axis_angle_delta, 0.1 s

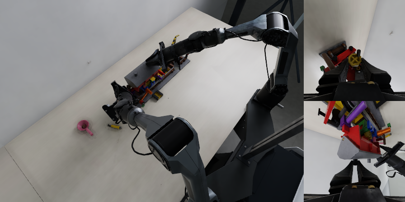R 487 -18 183, 64 60 -48, -68 73 2, 12. L 495 140 107, 60 -49 -63, 72 0 69, 36. Camera 103 413 797, 34 -40 -85, -76 -65 0

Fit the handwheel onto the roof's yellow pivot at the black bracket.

right position: -0.2 0.0 0.1; rotation: 0.55 0.10 0.83 0.5; gripper: 0.0
left position: 0.0 -0.5 0.0; rotation: 0.88 -0.38 0.30 0.1; gripper: 0.0
